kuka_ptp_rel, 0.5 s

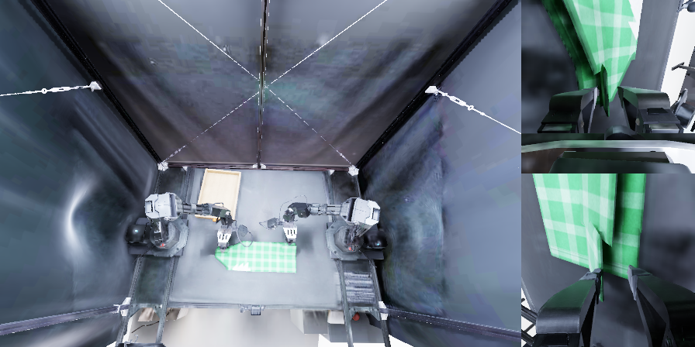R joints -19 8 35 36 62 -39, -17 -162 57, -53 1 -85, 85 -1 -53, 22. L joints 16 14 37 -45 62 45, -60 172 41, -67 3 -74, -74 -1 67, 23. Camera -213 11 1245, 44 -2 -90, 2 -100 3

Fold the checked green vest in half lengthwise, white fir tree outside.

R: PTP_REL {A1 -0.67, A2 -2.67, A3 -0.75, A4 -1.00, A5 3.40, A6 -7.45}
R: GRIP(27.8)
L: PTP_REL {A1 2.90, A2 -5.73, A3 1.88, A4 2.96, A5 -0.51, A6 -10.25}
L: GRIP(28.1)
